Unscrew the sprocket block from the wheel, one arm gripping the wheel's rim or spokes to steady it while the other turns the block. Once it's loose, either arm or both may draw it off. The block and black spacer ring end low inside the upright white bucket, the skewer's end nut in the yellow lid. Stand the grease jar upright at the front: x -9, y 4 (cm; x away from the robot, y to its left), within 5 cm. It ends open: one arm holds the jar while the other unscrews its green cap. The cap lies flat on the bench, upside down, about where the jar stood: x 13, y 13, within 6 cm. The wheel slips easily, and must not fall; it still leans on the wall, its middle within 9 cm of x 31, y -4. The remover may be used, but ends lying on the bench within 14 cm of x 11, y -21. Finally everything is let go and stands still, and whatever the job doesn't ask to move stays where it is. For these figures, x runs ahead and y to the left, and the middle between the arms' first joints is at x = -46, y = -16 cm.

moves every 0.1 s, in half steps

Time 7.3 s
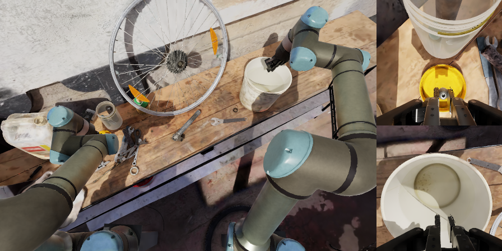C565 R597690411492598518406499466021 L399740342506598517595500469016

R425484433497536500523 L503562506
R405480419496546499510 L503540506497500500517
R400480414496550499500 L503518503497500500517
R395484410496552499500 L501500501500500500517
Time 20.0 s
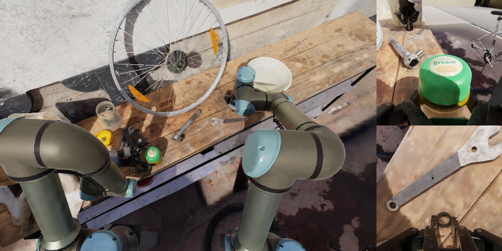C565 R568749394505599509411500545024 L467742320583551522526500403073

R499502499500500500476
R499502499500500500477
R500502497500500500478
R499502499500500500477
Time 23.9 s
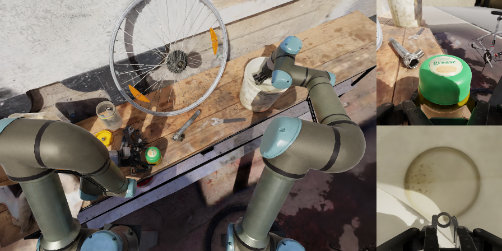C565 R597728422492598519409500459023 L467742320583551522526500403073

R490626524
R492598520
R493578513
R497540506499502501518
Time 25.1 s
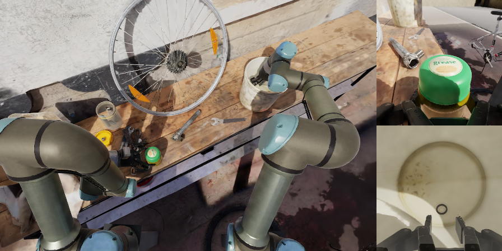C565 R597730422492598519408500460041 L467742320583551522526500403073

R515344473
R515338470
R515338470
R502342463
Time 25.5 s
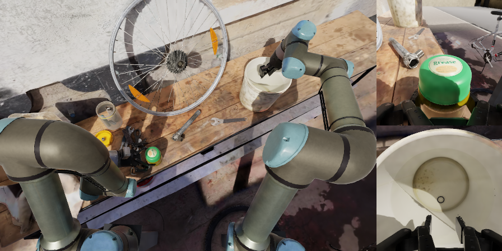C565 R599702416492598519408500460041 L467742320583551522526500403073

R492346456500498500500
R441394432497492497500
R400438414496486496500
R364492399494482494500
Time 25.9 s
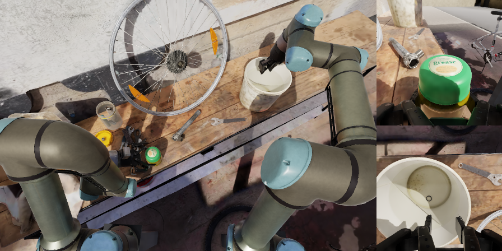C565 R588685404492598516411500455041 L467742320583551522526500403073

R364510402496484496500
R360522403496484496540
R360520403496484496540
R360520403493482496540
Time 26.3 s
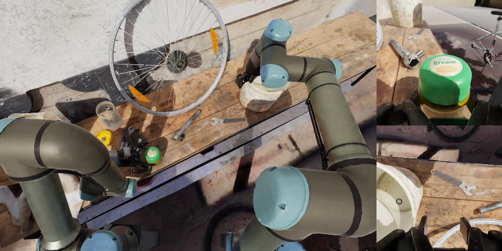C565 R563689387493599512416501446061 L467742320583551522526500403073

R360522403493482496534
R360522403496484496521
R360522403496484496508
R361522405496484496500
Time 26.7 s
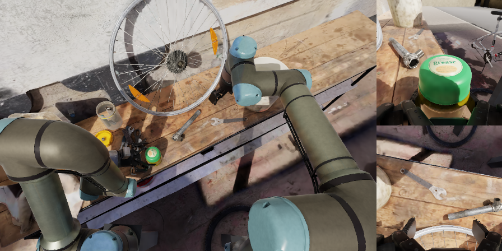C565 R538693369495600508422501437088 L467742320583551522526500403073

R361522405493484496500
R361524402494484494500
R360522403494484494500
R361528402496484496500
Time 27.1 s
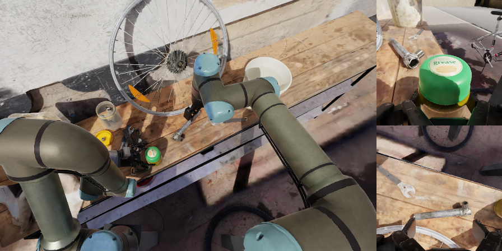C565 R512697352497600504429501429088 L467742320583551522526500403073

R361532405494484497500
R374540411494486497500
R384540421496488496500
R404538435497492497500
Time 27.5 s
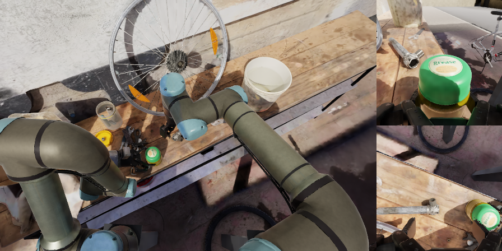C565 R490704336499600501436500423088 L467742320583551522526500403073

R417536445499494499500
R427538452499496499500
R429540450499496499500
R430548452
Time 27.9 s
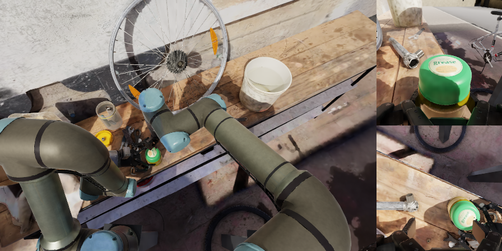C565 R476711327500600500438500421088 L467742320583551522526500403073

R433550454500496500500
R440550461
R453548465
R474530481
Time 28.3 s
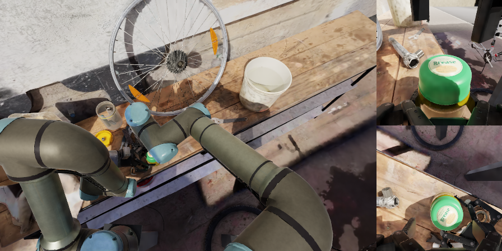C565 R467718321500600500440500420088 L467742320583551522526500403073

R490514490
hold
hold
R500526497
R500550497
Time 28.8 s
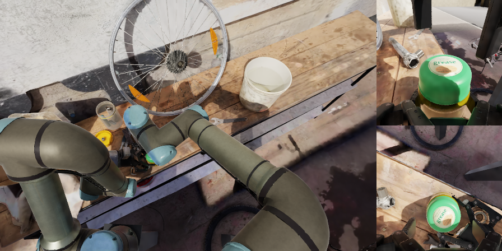C565 R466722320500600500439500420088 L467742320583551522526500403073

R500564497
R499556499
R499540499499500499494
R500526500499500499494
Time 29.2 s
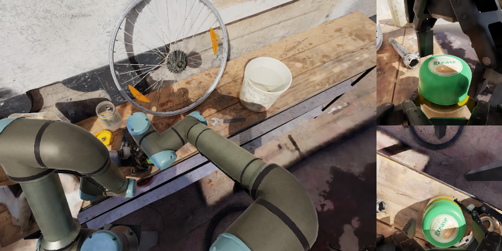C565 R466731319500600500439500420085 L467742320583551522526500403073

R500510500500500500487
R500504500500500500492
R500500500500498500460
R500498500500498500460
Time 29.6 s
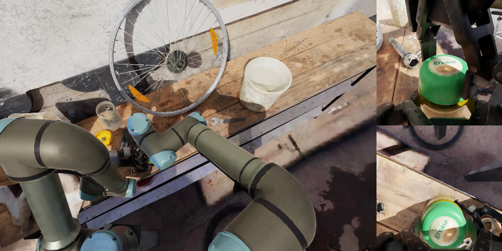C565 R466732319501600500439500420074 L467742320583551522526500403073

R499498501500494500460
R499498501500490500460
R499498501500474500460
R500498500500462503460
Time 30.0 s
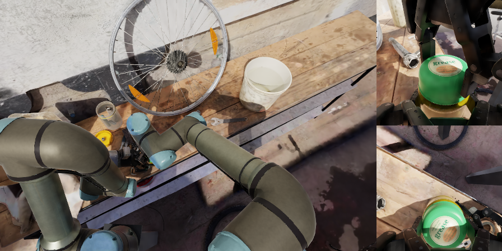C565 R466732319501600500448500415070 L467742320583551522526500403073

R500496500500442503490
R500496500499432501490
R499496501500414500490
R499496501500406500490
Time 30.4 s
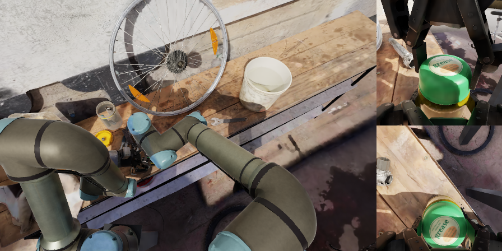C565 R466732319501600499490499401070 L467742320583551522526500403073

R499496501501398501490
R499496501501396501490
R497496500501398501490
R499496499500400500490
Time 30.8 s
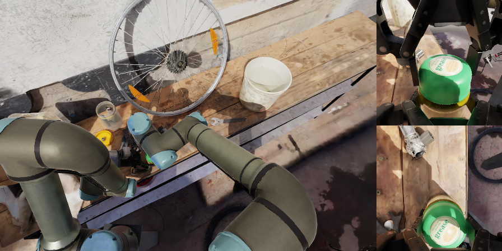C565 R466732320501600500552500414070 L467742320583551522526500403073

R499494499499412501490
R499492499499424501490
R499484499499446501490
R499476499500462500490
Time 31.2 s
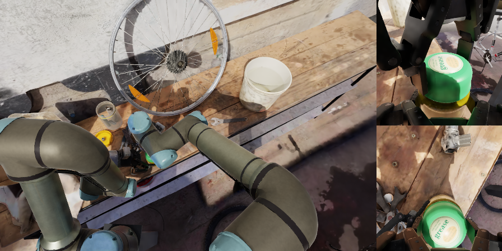C565 R466731320500600499583499445070 L467742320583551522526500403073

R499460499500482500490
R499452499500492500490
R499462499
R499482499
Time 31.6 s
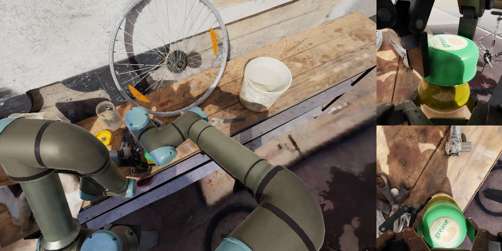C565 R466724319501600499586499449070 L467742320583551522526500403073

R499496501
R499496501
R499496501
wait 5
R506480503 L500502500499500501515
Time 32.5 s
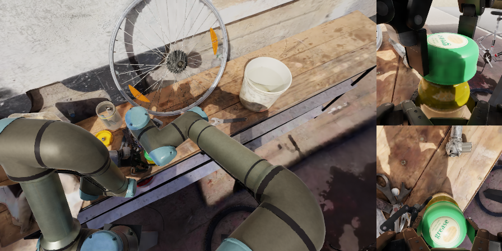C565 R466724319500600499586499450070 L467742320583551522526500403073

R510460504500498503490 L500502500499500501515
R512442514499482524490 L484490496499500501515
R506440523499466544490 L469478492500500500512
R500450531498450565490 L447454488
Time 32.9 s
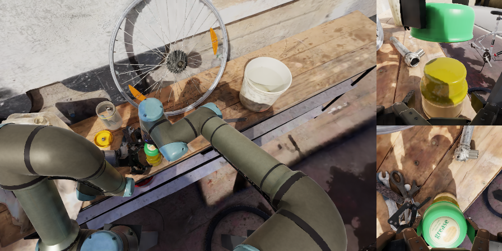C565 R467714322483599498591515461070 L464740319583552522526499403088

R495462531500446569490 L439444488503498497500
R492476531498442574490 L443420498504490496500
R488480530498442574490 L453408508504482493500
R486484531498442574490 L472388526504472490500
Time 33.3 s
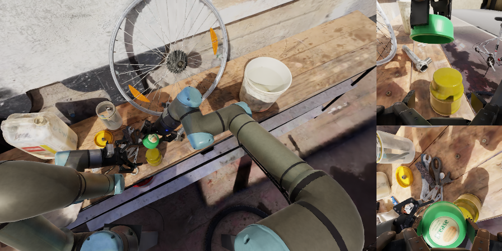C565 R465708328444581484583556493070 L454726319582549529533500405088

R488490530497442572490 L481380534507468487500
R489490528497444572490 L492382537507466487500
R489486528497444572490 L492392534505470489500
R492490526498454562490 L495418526503476491500
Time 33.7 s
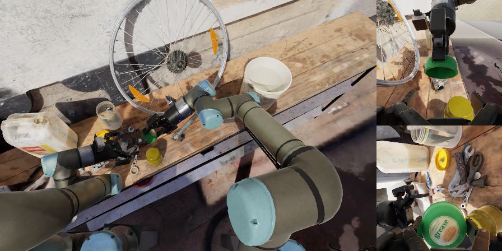C565 R463706333424550459549586516070 L452706326578542546551500414088

R493492521499462550490 L495434523504482493500
R497498511499478527490 L499466510503490497500
R499502504499490510490 L499482504
R500504500
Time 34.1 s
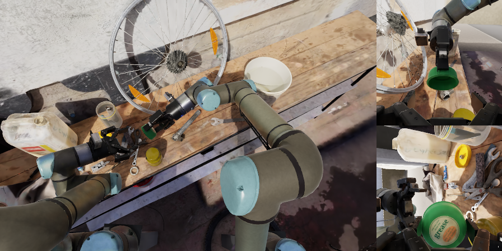C565 R462705335423537448531593521070 L452700328576539551556500417088

R500506500
R500504500
R500504500
R499504499
hold
R500504497
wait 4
L516506510
L533512518
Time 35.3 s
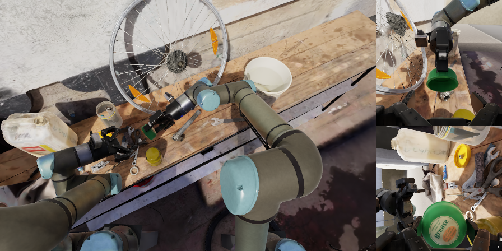C565 R462705335423537448531593520070 L453700328576539551556500417088

L551524530
L557528536
L554528536
L547524532
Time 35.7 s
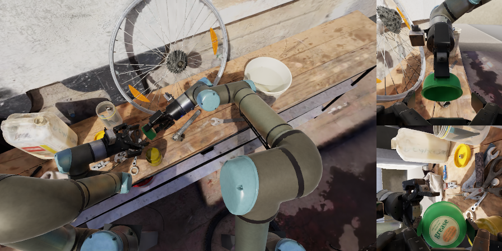C565 R462705335423537448531593520070 L462705334576539551556500417088

L530516521499500499490
L519510512499500499490
L506504506499500499460
L503502503500500500460
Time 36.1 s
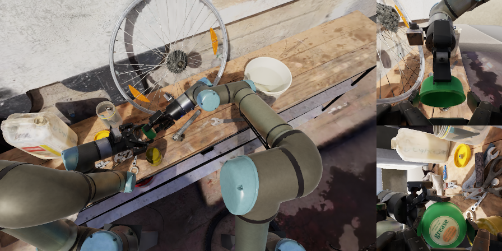C565 R463705335423537448531593520070 L465706336577539551556500417073

L500502503500500500460
L503500500499500499460
R499498501501502501518 L503500500499500499460
R499498501501502501518 L503500500499500499460
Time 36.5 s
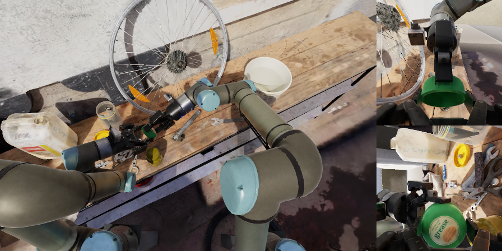C565 R463706335423537449531593520072 L465706336576539551556499417069

R517488514501500501518 L486508489
R534480525500500500514 L467518479501502501490
R560466547496508496500 L443524481523516522490
R570462557493518490500 L439524491544530540490
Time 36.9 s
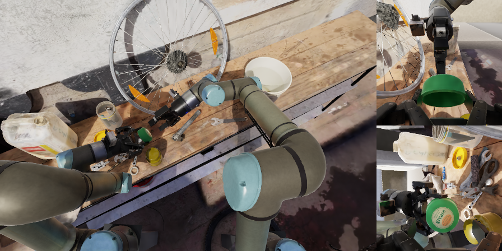C565 R469702340422538450533593518088 L459709333576541550551509415069

R570452574483542478485 L444514512567544560490
R562450580477562466485 L455508523573550565490
R546456576470576459485 L465500536577554570490
R529468550480554472500 L478500523549534545490
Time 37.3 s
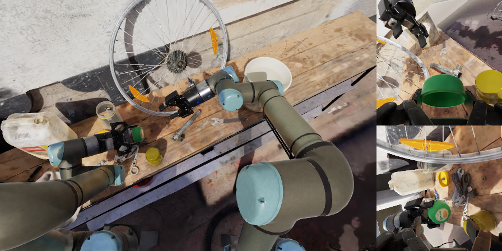C565 R479695353417548473552585490073 L451711337573549547511559420069

R523476545480554472500 L481500526549534545490
R516482532487536482500 L489500514529518525490
R523472551476560479500 L481504529547534546490
R526468559474568483500 L479510533552536553490
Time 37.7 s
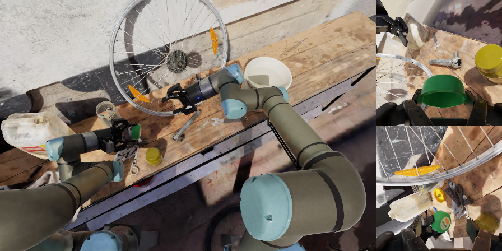C565 R483692361418557492556575464073 L448711341570554547483576438069

R523470551476562485500 L482508530546534547490
R526468556476566496500 L488514533545534549490
R529464565475574503500 L487522543548538557490
R539452586470600513500 L485540564562550583490
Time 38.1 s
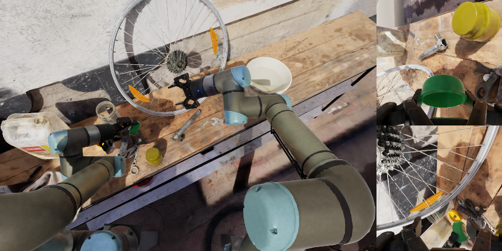C565 R487687370422560514538565435073 L446714346562561549449579467069

R539452586472598520500 L488550569559548585490
R538454581478598531500 L495560574551542586490
R537454580482596536500 L500566575545538583490
R535460576486592537500 L504566573539530577490
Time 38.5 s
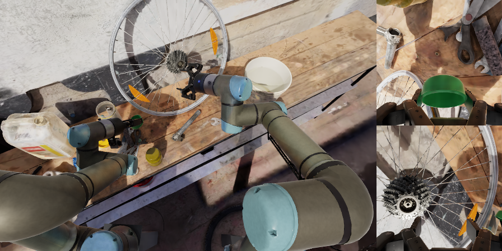C565 R495678387436552556473553420073 L444725360539572558409539512069

R535462573489586537500 L504566571536528572490
R528470558492570531500 L502552555529522559490
R523474545493554524500 L502542544522518546490
R512486522497528511500 L502520521512508522490
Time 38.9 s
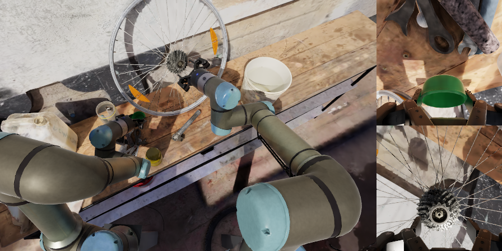C565 R500673397455546576434541437073 L445734370522571567404502529069

R504492510499512504500 L503510511504504510490
hold
hold
hold
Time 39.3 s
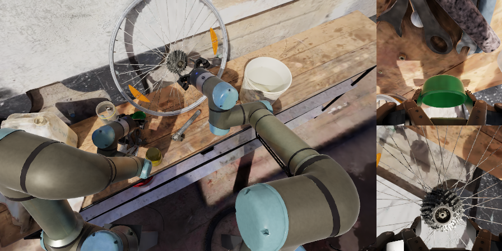C565 R500673398457546578432540438073 L445734370521571567404500530069

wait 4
L503518514
L506536528
L506552528
L505554518
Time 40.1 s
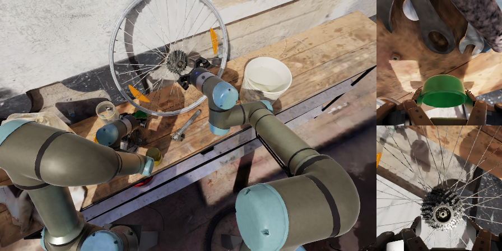C565 R500672398457546578432540438073 L446740374521571568404500530069

L502540507
L500524503
L499508499501500499517
L499506499501500499517
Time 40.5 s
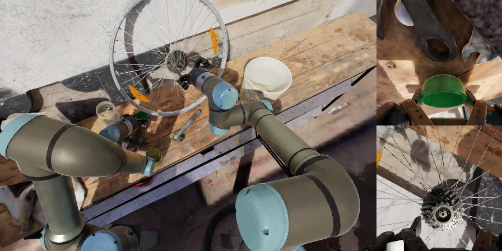C565 R500672398457546578432540438073 L446744375521570568405500530070

L494490483499500499517
L490474468497500500514
L484444445
L479432435
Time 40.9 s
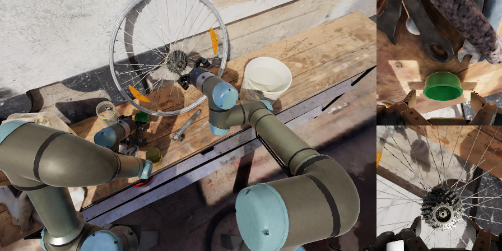C565 R500672398457546578432540438073 L444738369521571567405500530086

L472412437500502497476
L471406447500506494476
L466386469500514489477
L464374485498520484491
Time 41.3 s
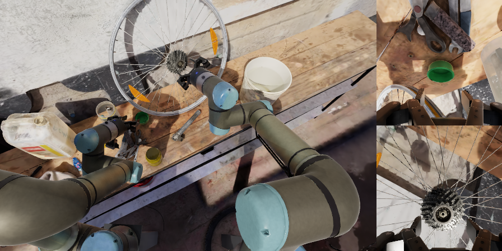C565 R500672398457546578432540438073 L439720361528570566406505535062

L456370513497530475500
L454378528497538466500
L447398546495548459500
L447416552495552456500
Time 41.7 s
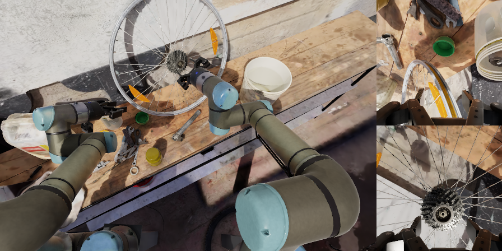C565 R500672398457546578432540438073 L431698366557563553421524556062

L447434557495554456500
L449442559496552455500
L460458550497544463500
L465470542497534469500
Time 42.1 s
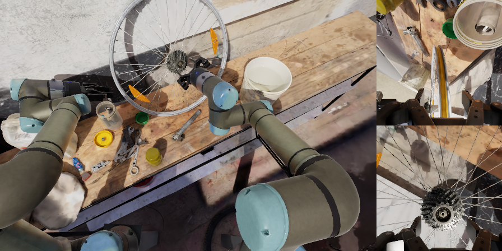C565 R500672398457546578432540438073 L422688376584545530450542575062

L483488520498518484500
L490496510498506493500
L500504500
hold
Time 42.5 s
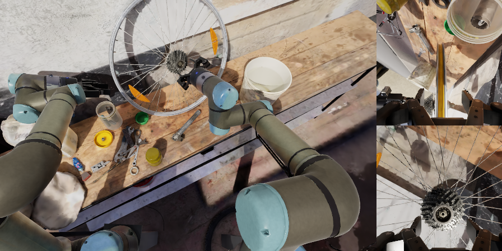C565 R500672398457546578432540438073 L421687378587542525456545577062

hold
hold
R494506509 L500502500500500500522
R489512517500498500500 L500502500500500500522
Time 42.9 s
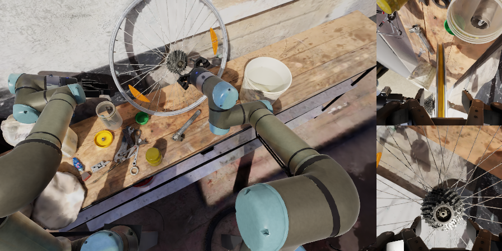C565 R500672398457546578432541438073 L421687378587542525456545577068

R482520530 L500502500500500500522
R481524534 L501502499500500500510
R479524536
R481524531
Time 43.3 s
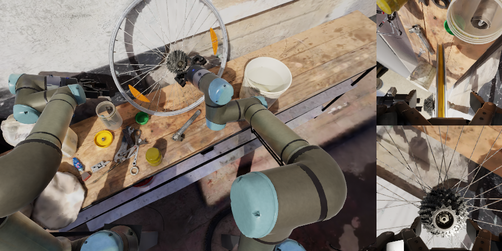C565 R496676404456546577433541438073 L421687378587542525456545578084

R485520524
R488516519
R493510513
R494508509
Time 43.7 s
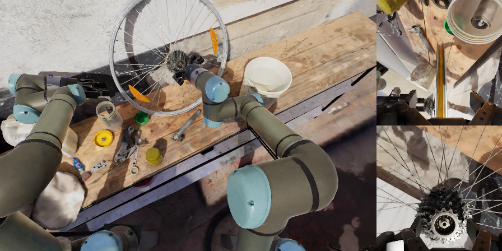C565 R494678407456546577433541438073 L421687378587542525456545577084

R497506503
R499506501
hold
hold
hold
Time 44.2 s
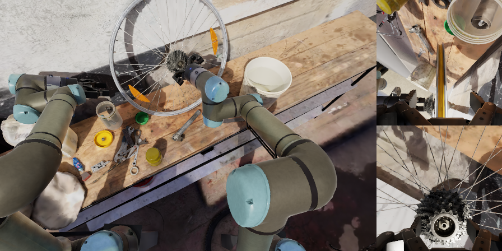C565 R494678408456546577433540438073 L421687378587542525456545578084

hold
hold
hold
L510504501500500500486
R499500501 L521508504500500500486
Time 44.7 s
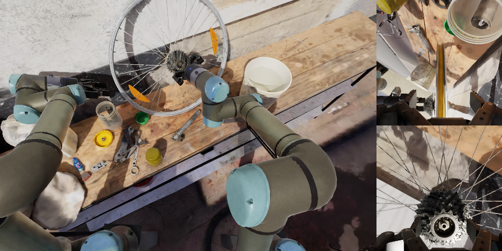C565 R494678408456546577433540438073 L422688378587542525456545578078

L534514508500502500474
L538518509500500500486
R500502500500500500493 L537520511500500500480
R500502500500500500493 L536522509499500499491
